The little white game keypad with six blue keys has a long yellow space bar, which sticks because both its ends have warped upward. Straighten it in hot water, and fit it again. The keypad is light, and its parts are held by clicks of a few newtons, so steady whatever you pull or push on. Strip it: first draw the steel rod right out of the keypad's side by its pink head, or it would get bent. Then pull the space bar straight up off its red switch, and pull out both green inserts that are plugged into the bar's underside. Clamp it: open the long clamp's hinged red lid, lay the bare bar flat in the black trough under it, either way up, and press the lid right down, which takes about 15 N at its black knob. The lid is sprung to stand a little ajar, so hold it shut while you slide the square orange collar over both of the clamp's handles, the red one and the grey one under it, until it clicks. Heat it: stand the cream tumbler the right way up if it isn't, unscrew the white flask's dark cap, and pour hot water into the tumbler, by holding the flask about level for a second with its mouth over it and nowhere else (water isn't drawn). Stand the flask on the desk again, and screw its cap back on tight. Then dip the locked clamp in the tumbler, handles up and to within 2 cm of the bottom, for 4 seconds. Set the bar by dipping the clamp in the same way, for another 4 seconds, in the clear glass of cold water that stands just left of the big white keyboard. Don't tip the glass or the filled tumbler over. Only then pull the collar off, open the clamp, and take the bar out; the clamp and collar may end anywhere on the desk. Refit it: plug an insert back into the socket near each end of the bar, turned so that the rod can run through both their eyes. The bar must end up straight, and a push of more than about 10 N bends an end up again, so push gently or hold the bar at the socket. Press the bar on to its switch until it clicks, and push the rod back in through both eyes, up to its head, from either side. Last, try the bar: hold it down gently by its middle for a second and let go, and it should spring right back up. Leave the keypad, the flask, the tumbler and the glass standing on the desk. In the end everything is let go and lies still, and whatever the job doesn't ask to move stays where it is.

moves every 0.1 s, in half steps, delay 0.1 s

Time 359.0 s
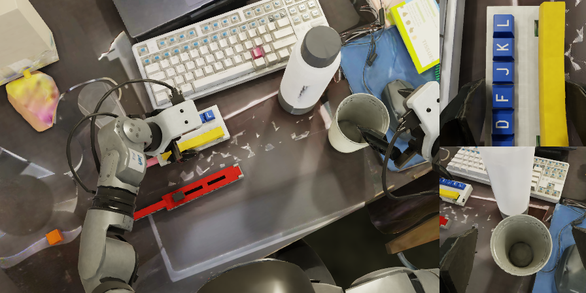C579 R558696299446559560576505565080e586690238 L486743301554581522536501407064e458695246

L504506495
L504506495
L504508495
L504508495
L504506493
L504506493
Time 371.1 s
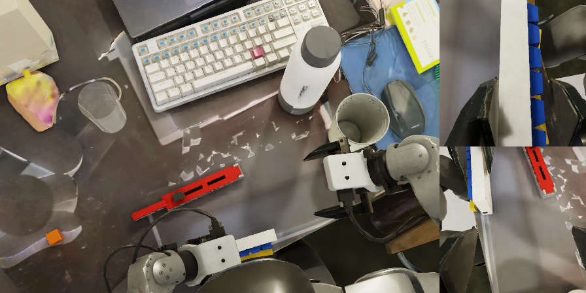C579 R534713273428568489486501599080e589682237 L505737248569570519526500403043e449704203

L495498517
L493496517
L493494517
L493494519
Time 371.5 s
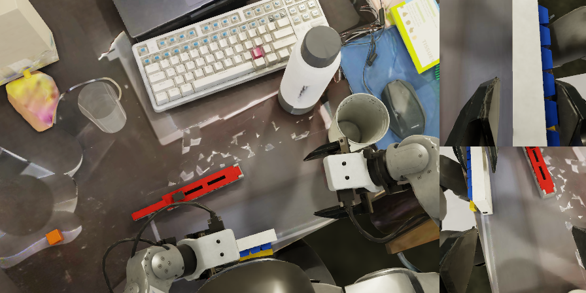C579 R534713273428568489486501599080e589682237 L504737251569570518526500403043e449705205

L494496515
L494496515
L493496517
L493496517
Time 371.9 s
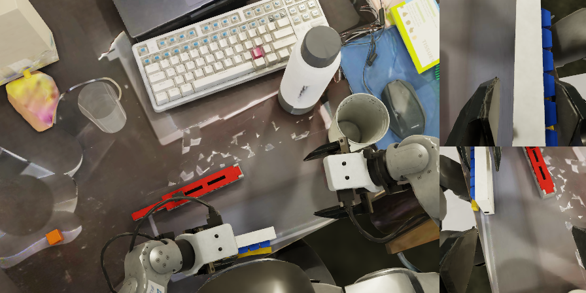C579 R534713273428568489486501599080e589682237 L504736252569570518526499403043e449705207

L493498517
L493496517
L493496517
L495498511
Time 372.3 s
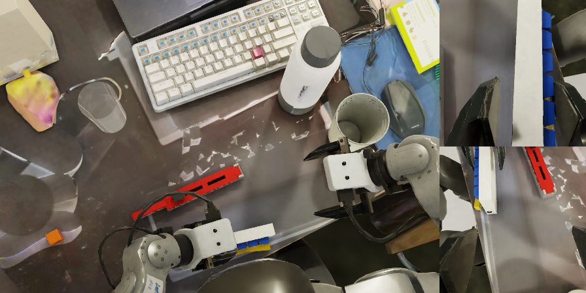C579 R534713273428568489486501599080e589682237 L503736254569570517525499403043e449705208

L495500509
L496500507
L496500507
L496498507
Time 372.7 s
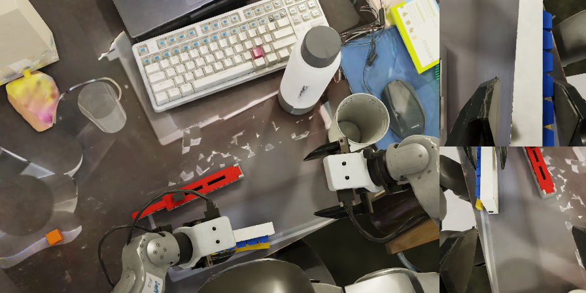C579 R534713273428568489486501599080e589682237 L503736255569570517526499403043e449705209

L496498507
L496498507
L496498507
L496498507
L496500505
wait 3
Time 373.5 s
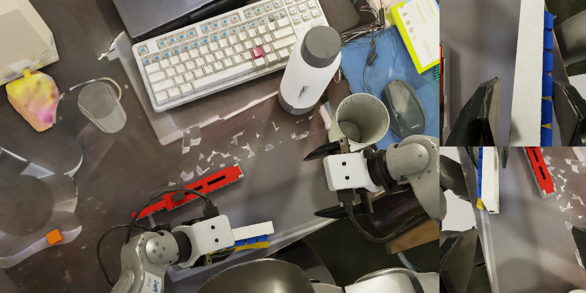C579 R534713273428568489486501599080e589682237 L503735255569570518526499403043e449705209

L500504494502512501500
L497508489502520501500
L498508487502520501500
L501504490500512500500
L504500493501506498500
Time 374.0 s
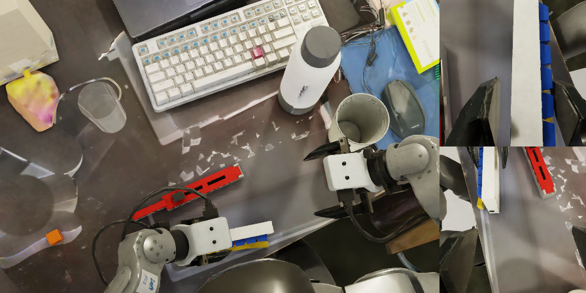C579 R534713273428568489486500599080e589682237 L502736255569571514519501402043e448704209

L502502494500502500478
L502502494498502499478
L499502496498502499488
L499502496498502501492
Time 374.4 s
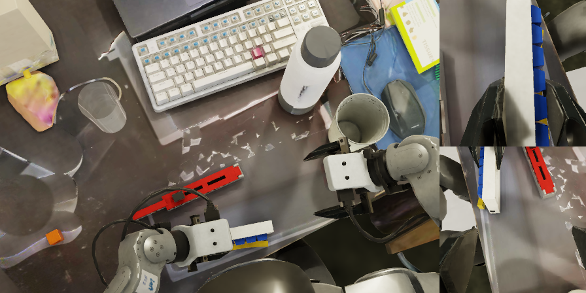C579 R534713273428568489486500599080e589682237 L502736254570570513517501401030e448704209

L499502496499500502492
L499502498499500502492
L501502496490498499490
L503502497480496496490
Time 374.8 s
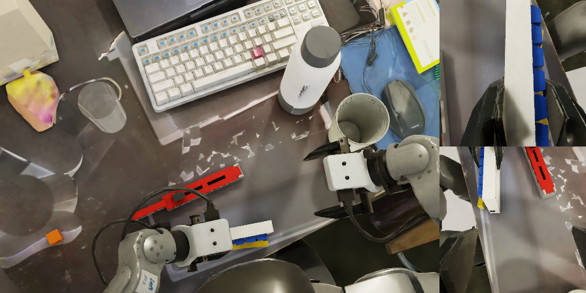C579 R534713273428568489486500599080e589682237 L502736254570570512517500401030e448704210

L503502497473492494490
L504500495469492493490
L502500492467492493490
L503502490467492493490
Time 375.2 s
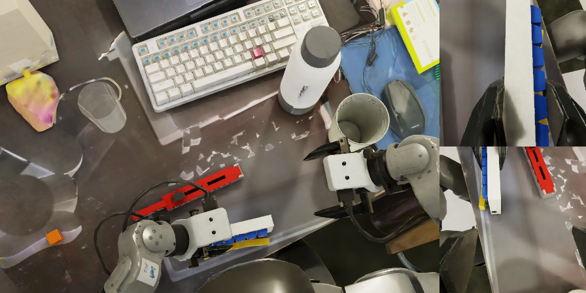C579 R534713273428568489486500599080e589682237 L503736255572569506521487403030e449705213

L502502492467492493490
L502502492467492493490
L502504492465494492490
L500504494465494492490
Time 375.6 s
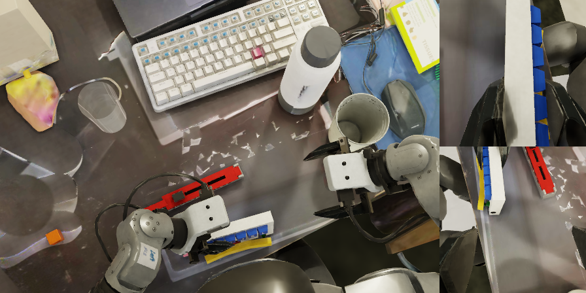C579 R534713273428568489486500599080e589682237 L503735255575567498524470408030e450706217

L499504496467494493490
L499506496467492491490
L497506495467492491490
L497506497467492491490
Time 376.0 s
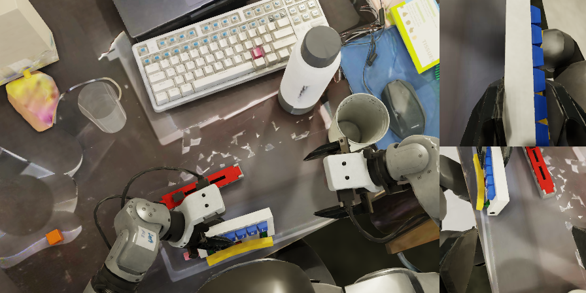C579 R534713273428568489486500599080e589682237 L503735255578562490525454415030e451706221

L497506497465494492490
L499506498465494492490
L499506496476496495490
L500506494488498499490e494494507
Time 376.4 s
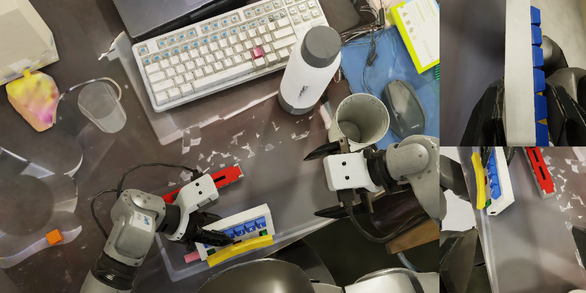C579 R534713273428568489486500599080e589682237 L503735256582555483525439425030e452706224

L500506494496500501540e491494502
L497504495496500501540
L501500498498500499540
L500500500500500500520
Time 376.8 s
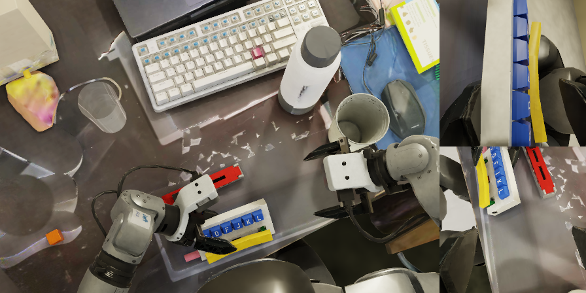C579 R534713273428568489486500599080e589682237 L503736255582554481526435428066e452705225

L500500500500500500507
hold
hold
hold
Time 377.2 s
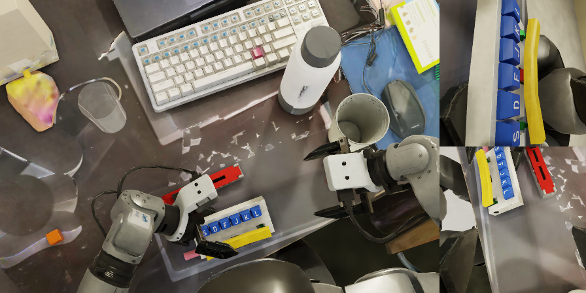C579 R534713273428568489486500599080e589682237 L503736255582554481526435428079e452705225

hold
hold
hold
hold
L497504503511502505500
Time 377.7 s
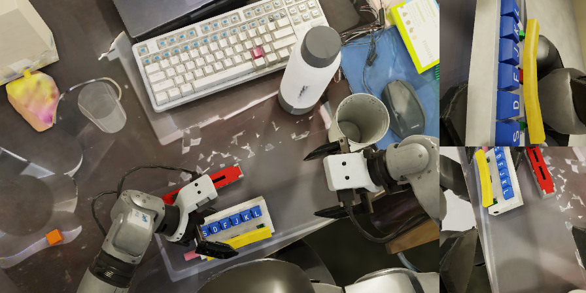C579 R534713273428568489486500599080e589682237 L503736255582553481526435428080e451705224

L498508506523502509500
L498512506530500511500
L498514508534500512500
L495512511534500512500
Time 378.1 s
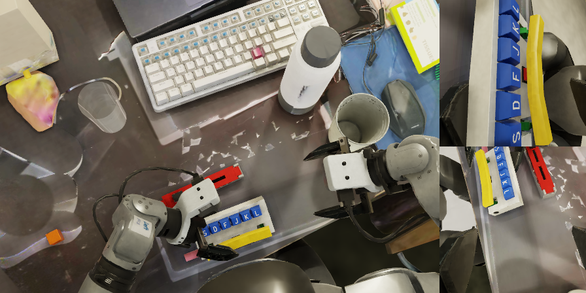C579 R534713273428568489486500599080e589682237 L503738255580558486527444422080e451706222

L494510515536500512500
L496510513534500512500
L497510512534500512500
L497510512533500514500
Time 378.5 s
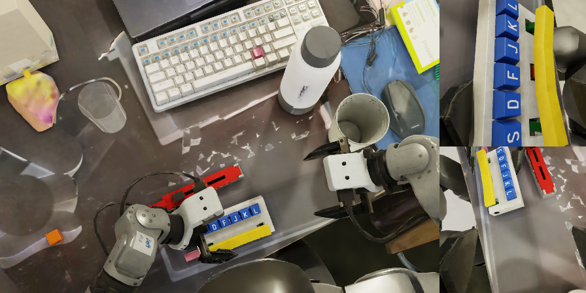C579 R534713273428568489486500599080e589682237 L502740256576565498531462413080e451706218

L497510510533500514500
L499510510534502512500
L500510508534502512500
L497510510534500512500
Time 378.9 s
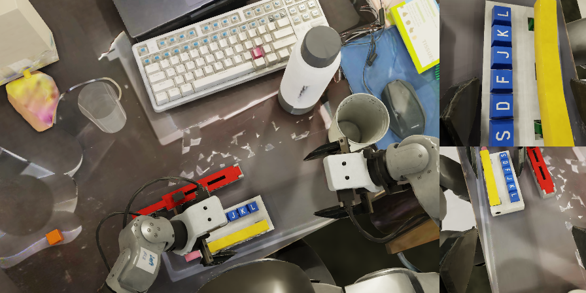C579 R534713273428568489486500599080e589682237 L502742258571569511533481408080e450706213

L498508508533500514500
L498504506524502509500
L501502504513502506500
hold
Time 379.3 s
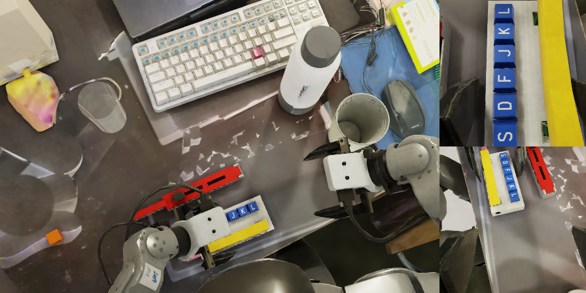C579 R534713273428568489486500599080e589682237 L502743259568570522533497406080e450706209

hold
hold
hold
R493512496500496500500 L491472493
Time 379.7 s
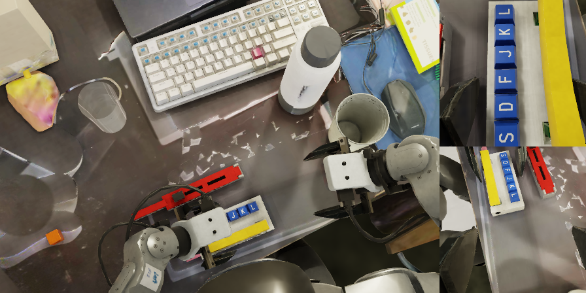C579 R534713273428568489486500599080e589682237 L502744259567571522533498406080e450706209

R485522494500494500500 L482444489
R480532490500492500500 L475422486
R488526490499494498500 L484440489
R486530490499492498500 L470470475498498501500
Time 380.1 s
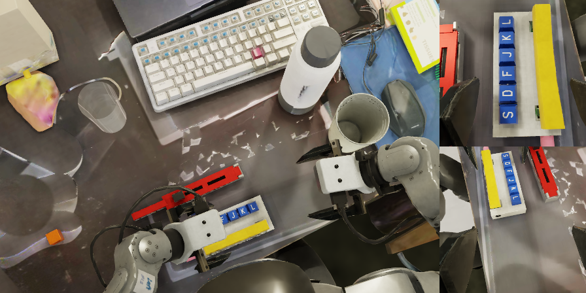C579 R531716272428568487483500599080e588684238 L499735258566571523533500406080e447703207

R481536488499490498500 L454496458497496503500
R481534488499490498500 L453500461
R482538484499490498500 L456498464503498503500
R482538484499490498500 L454502466
